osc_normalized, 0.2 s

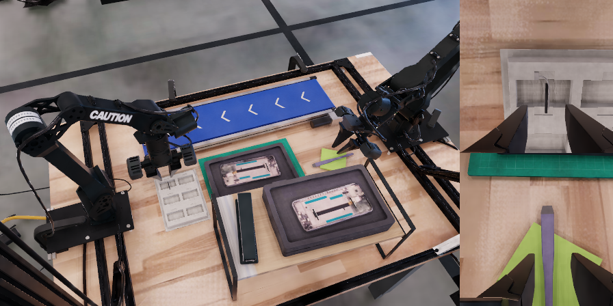R -24 -224 67, 1 60 -80, 100 -1 1, 22. L 52 276 54, -1 0 -100, -2 -100 0, 23. Camera -526 279 894, 57 -19 -80, -32 -95 0

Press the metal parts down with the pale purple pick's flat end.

[0.002, 0.044, -0.064, 0.063, 0.004, -0.001, 0.42, 0.000, 0.000, 0.000, -0.006, -0.001, -0.007, 0.41]
